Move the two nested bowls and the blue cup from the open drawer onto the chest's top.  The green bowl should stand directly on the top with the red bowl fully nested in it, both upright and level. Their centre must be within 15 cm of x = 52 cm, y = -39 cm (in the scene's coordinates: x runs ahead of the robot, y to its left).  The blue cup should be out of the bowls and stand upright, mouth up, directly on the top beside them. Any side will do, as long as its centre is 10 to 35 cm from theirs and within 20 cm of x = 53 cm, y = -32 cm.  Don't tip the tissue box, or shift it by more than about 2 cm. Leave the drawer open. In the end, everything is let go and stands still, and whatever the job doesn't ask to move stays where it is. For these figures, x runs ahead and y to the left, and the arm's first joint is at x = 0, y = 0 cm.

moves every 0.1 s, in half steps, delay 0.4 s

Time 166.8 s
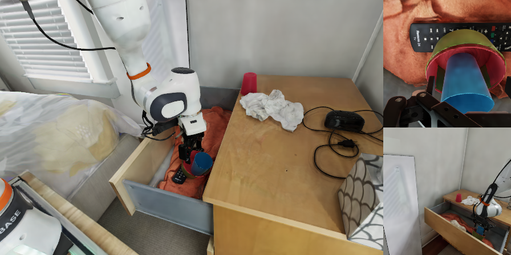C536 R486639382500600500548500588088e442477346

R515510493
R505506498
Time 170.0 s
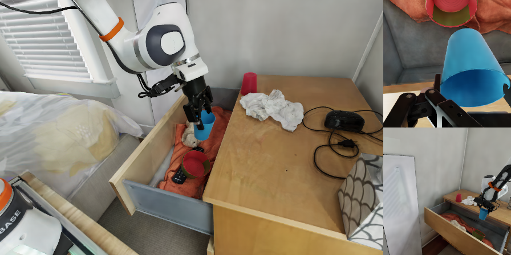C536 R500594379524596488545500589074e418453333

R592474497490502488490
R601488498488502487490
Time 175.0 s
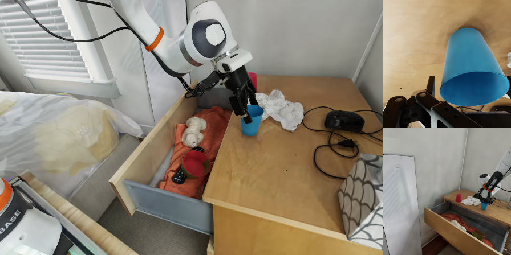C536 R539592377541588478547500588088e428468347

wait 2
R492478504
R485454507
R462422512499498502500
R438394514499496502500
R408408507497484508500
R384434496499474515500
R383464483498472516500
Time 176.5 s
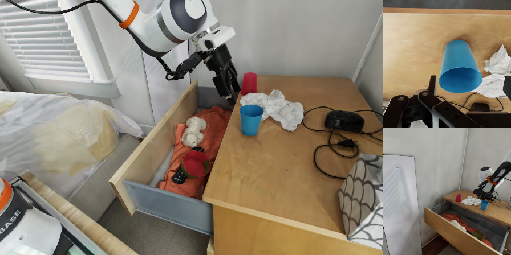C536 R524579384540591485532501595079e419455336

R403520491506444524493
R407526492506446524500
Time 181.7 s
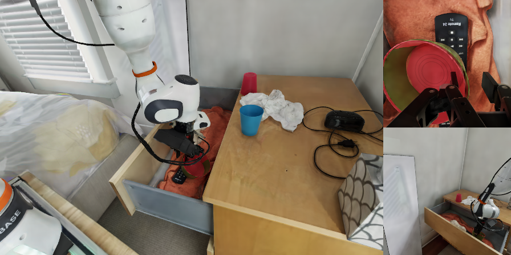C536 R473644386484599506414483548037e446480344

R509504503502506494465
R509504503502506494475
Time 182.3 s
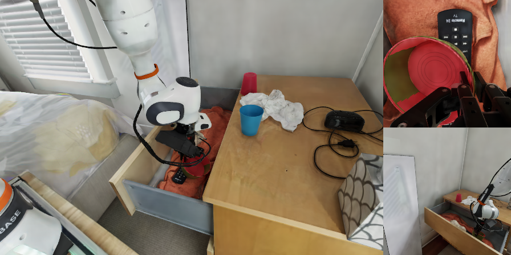C536 R475645387485599507414484548010e447481345

R499504497
R499504496
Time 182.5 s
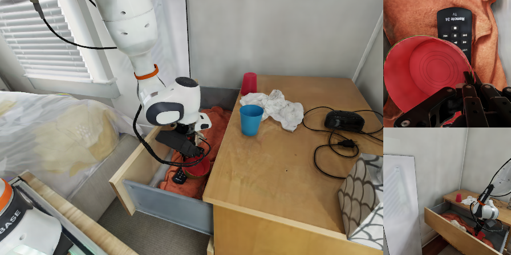C536 R475645387486599507414484549005e447481345

R499504496
R499504496
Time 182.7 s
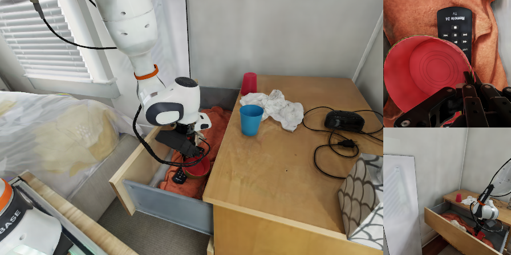C536 R475645387487599507415485550005e447482345

R499474496
R499444496
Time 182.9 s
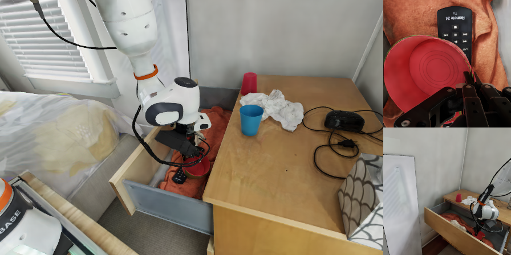C536 R475645388487599508415485550005e447482344

R499398496496498499494
R498356493495498496495
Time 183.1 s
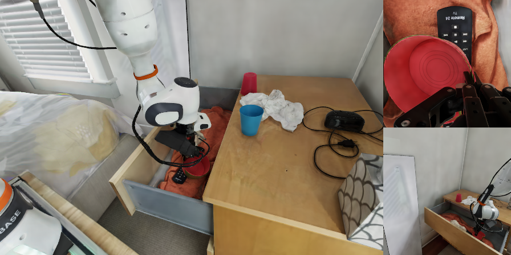C536 R475645388487599508415485551005e447482344

R491322490493496495494
R479350488492496497494
R470344483491496497494
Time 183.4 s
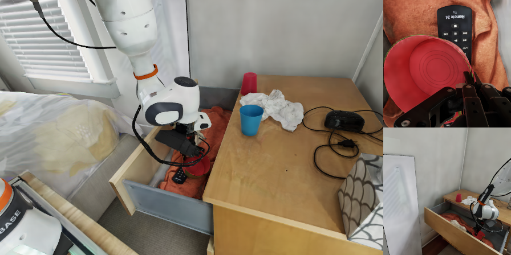C536 R476644388488599508415485551005e447480344

R468344476489498496494
R472332473486498493495
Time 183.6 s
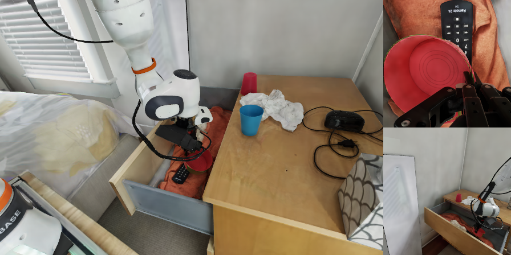C536 R478637389490599508415487551005e443475343

R482320468486498491494
R479360469489498496495
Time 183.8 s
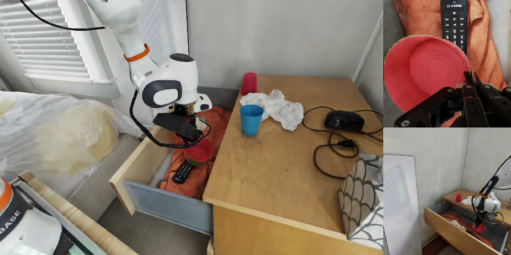C536 R479626390493599508415490551005e438468340

R485360460489500494494
R507370439488500493494
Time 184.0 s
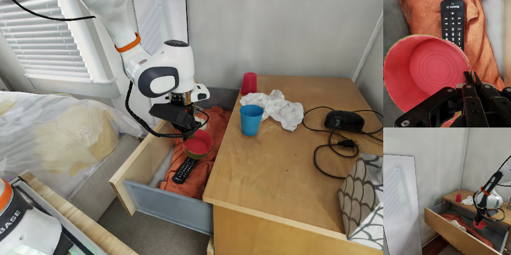C536 R479617390496600506414493551005e432462337

R530368422484500490495
R543388411486500491494
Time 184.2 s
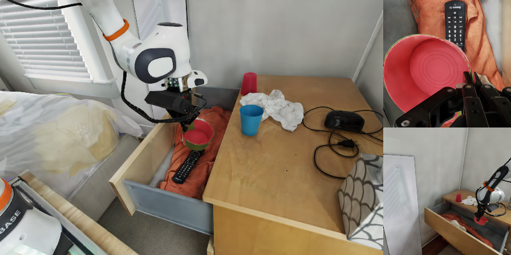C536 R480606390499600504414498551005e426456333

R546412408488500491495
R543436409488500491494
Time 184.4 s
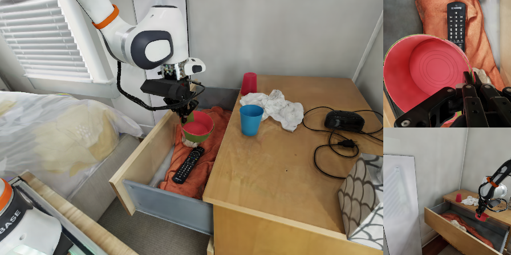C536 R480597389502600502414501551005e422451327

R526460429489500496495
R528474429489500496495
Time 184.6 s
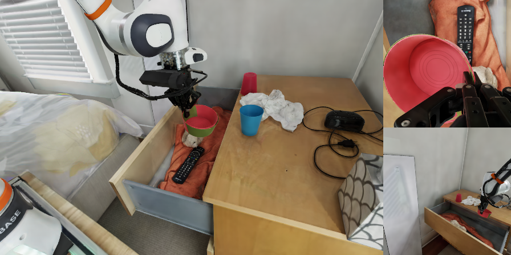C536 R485589385506600499414505551005e419447322

R537480428489500496494
R548482420489500496495
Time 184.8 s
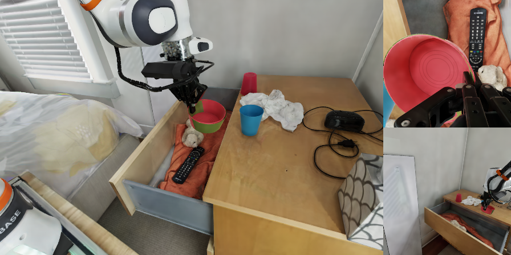C536 R490583380510600498414509551005e418445317

R540484431491500497494
R544486431492498497495
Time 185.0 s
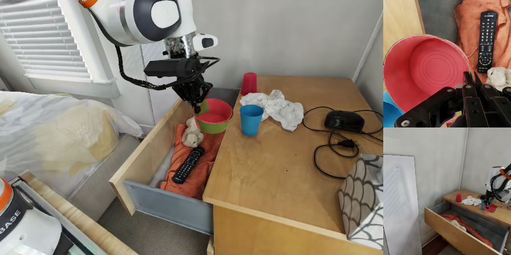C536 R494581375512599496415512551005e418444314

R548488432493496495495
R558492427492494493495
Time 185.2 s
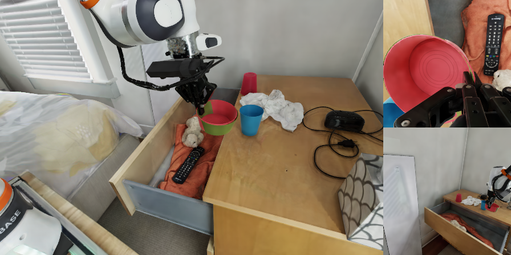C536 R497581371514599494415515551005e419444313

R550492439493494495495
R548514443493494495495
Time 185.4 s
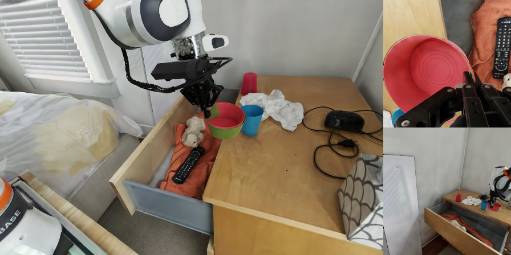C536 R501581366515599493416517552005e419444313

R549534446493494495495
R552546444493494495495
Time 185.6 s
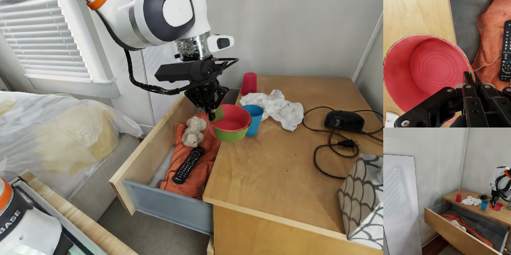C536 R504580362516598491417518552005e420444312

R543542452492494497495
R532546465494492498495
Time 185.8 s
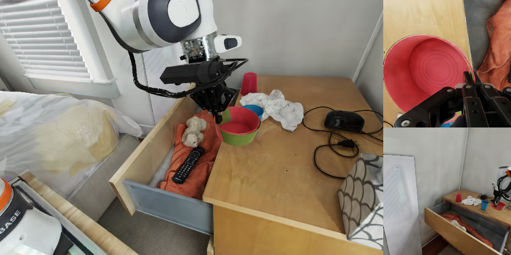C536 R508580358518598490417520552005e421444312

R522542480494492498495
R517540489496494501495
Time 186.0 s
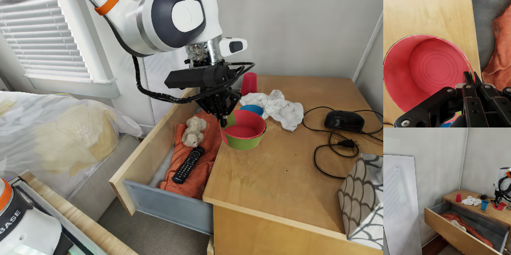C536 R512582355519598490418521552005e423445313

R512536491497494501495
R513528494
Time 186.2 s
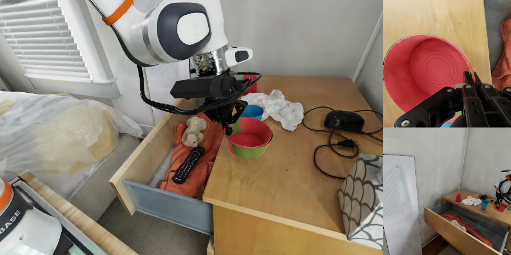C536 R514587351520597489418523552005e425447315

R512522496
R512516496
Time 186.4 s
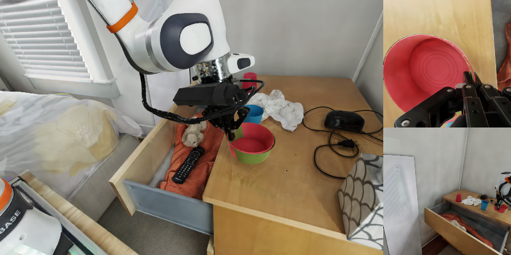C536 R516590350521597489417524551005e427448317

R511514498
R510512497
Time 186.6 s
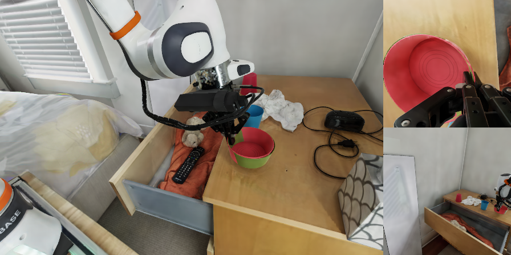C536 R516593349521597488417524551005e429450320

R509512499
R509508499
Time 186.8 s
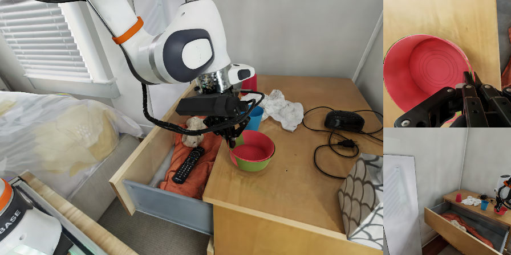C536 R516596349521597488417524551005e430451321

R509502499
R508498501
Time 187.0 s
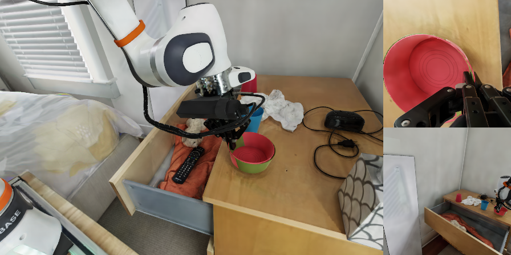C536 R516597349521597488417524551005e431452322

R508494501
R506494500
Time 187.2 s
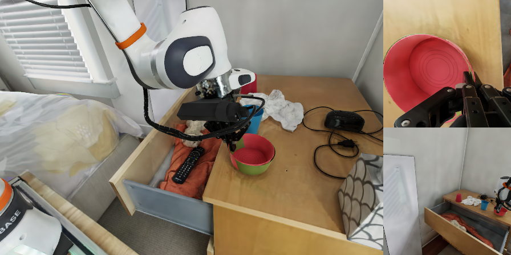C536 R516598349521597488417524551005e431452323

R504494499
R503496499
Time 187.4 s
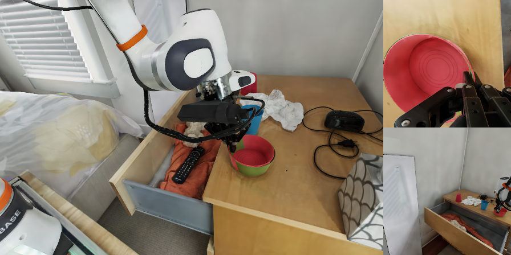C536 R517599348521597488417524551005e432453323

hold
R497498497
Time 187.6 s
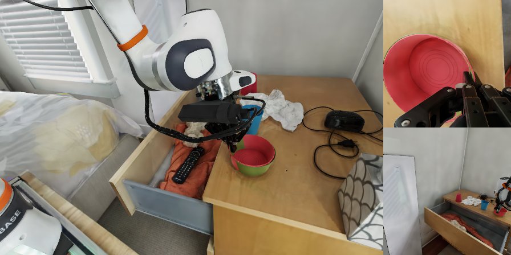C536 R517599349521597488417524550005e432453323

R495500496
R495500496
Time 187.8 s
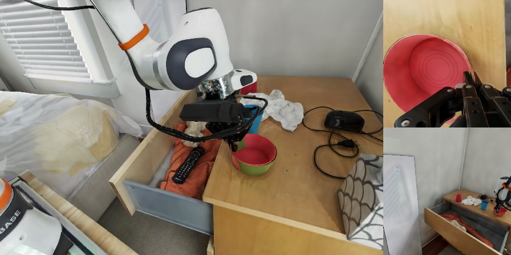C536 R518599349521597489416524549005e432453323

hold
hold
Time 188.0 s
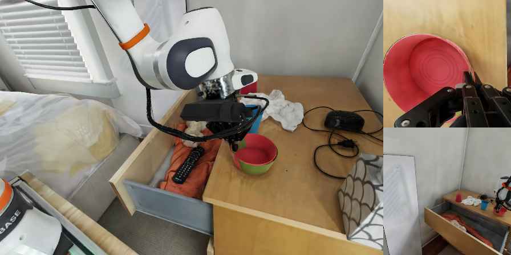C536 R518598349521597489416524549005e432453323

hold
hold
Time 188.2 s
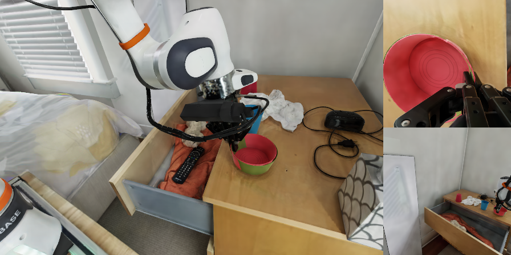C536 R518599349521597489416524549005e432453323

hold
R499504502
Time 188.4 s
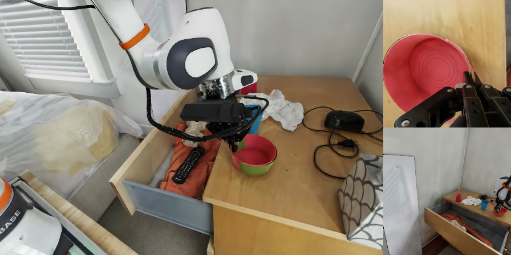C536 R518599348521597488416524549005e432453323

R499510502
R500512500
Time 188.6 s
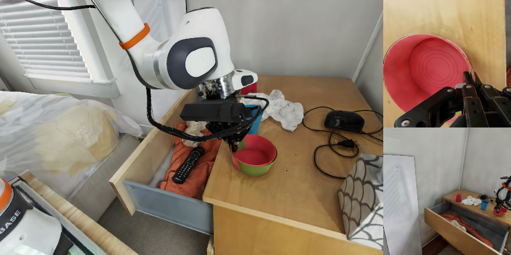C536 R518599348521597488416524549005e432453323

R500518500
R503522499
R503522499
R506524500
R506524502
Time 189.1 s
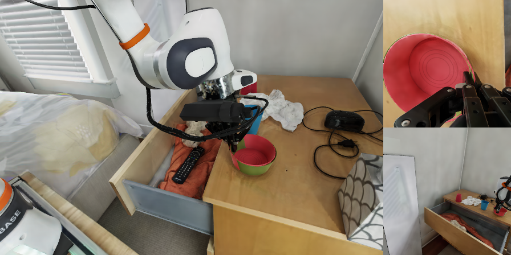C536 R517599349520597488416523549005e432453323

R500500500500500500495
hold
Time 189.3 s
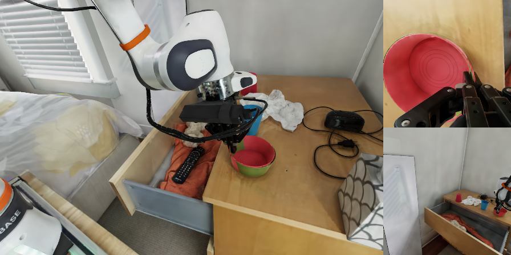C536 R517600348520597488416523549005e432453324

hold
hold
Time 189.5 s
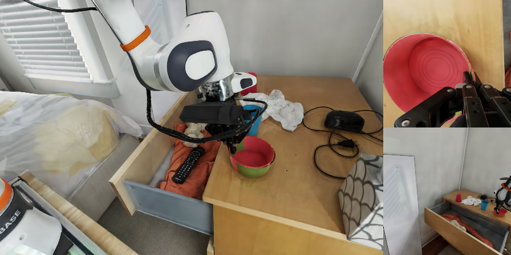C536 R517600348519597488416523549005e433454324

R500500500500500500520
R500500500500500500520
R500500500500500500519
R498500499500500500509
hold
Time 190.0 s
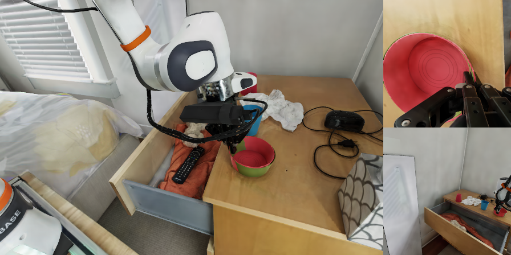C536 R517600349519597488416523549005e433454324

hold
hold
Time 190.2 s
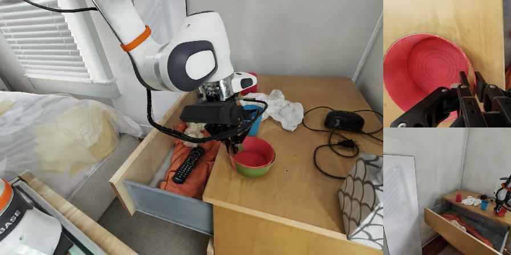C536 R517600349519597488416523549019e433454324

hold
hold
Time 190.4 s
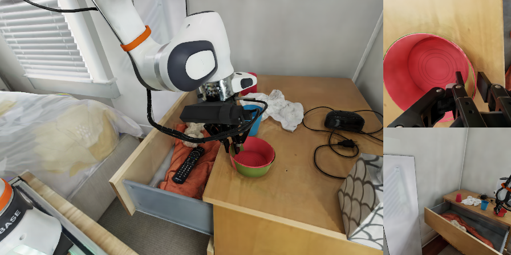C536 R517600349519597488416523549025e433454324

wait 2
R493472502500500500540
R487446506500500500540
R481406512500500500540
R474376514500500500540
R469356514501500498540
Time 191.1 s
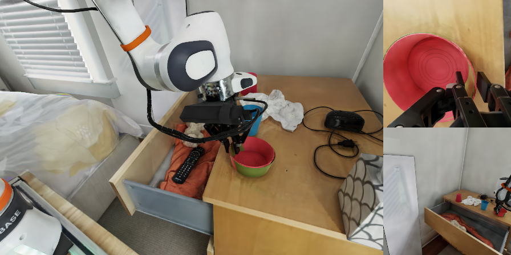C536 R517600349519597488416523549026e433453324

R466350511501502498532
R471392502501504496523
